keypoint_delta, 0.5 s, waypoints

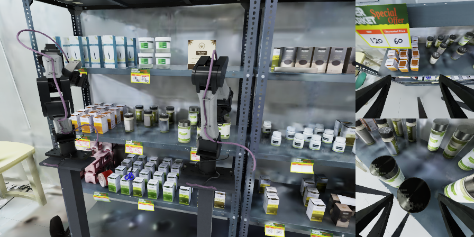R 144 364 1044, -36 64 68, 89 1 46, 86. L -489 169 1064, 19 54 82, 97 2 -24, 90. Camera 477, 0 31 95, 100 0 0

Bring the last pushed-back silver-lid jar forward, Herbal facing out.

R502474494491496494497498503
